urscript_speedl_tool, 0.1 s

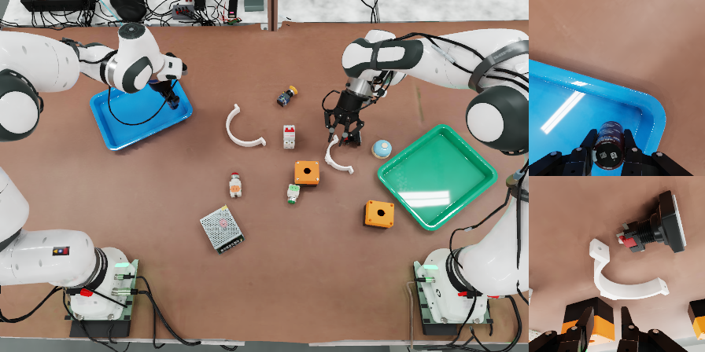R 214 987 492, -26 73 -63, 90 -5 -43, 33. L -362 999 660, 1 100 1, 71 0 -71, 32. Camera 1064, -2 94 35, 100 3 0

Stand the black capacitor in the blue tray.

speedl(in_tool([0.000, 0.005, 0.001, 0.00, 0.00, 0.00]), a=5) # right
rq_move(160) # right
speedl(in_tool([0.002, -0.005, 0.009, -0.04, 0.03, 0.00]), a=5) # left
rq_move(255) # left
